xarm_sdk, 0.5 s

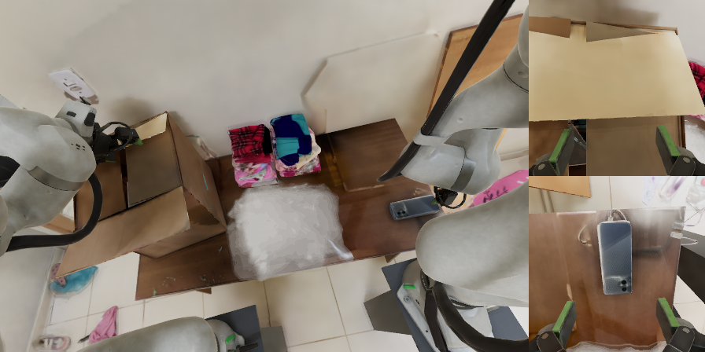R 259 -449 165, 0 0 -100, -99 11 0, 90. L 533 385 456, 46 -11 -88, 13 -97 19, 90. Camera -8 2 1003, 51 4 -86, -24 -95 -18
right.set_servo_cartesian([258.6, -449.2, 164.9, 179.8, -0.2, -96.2])
right.set_gripper_position(844)
left.set_servo_cartesian([533.2, 385.2, 456.2, 167.6, -25.3, 13.2])
left.set_gripper_position(846)

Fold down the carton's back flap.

right.set_servo_cartesian([258.7, -449.4, 165.0, 179.9, -0.3, -96.2])
right.set_gripper_position(840)
left.set_servo_cartesian([534.6, 380.5, 456.8, 167.4, -25.0, 12.8])
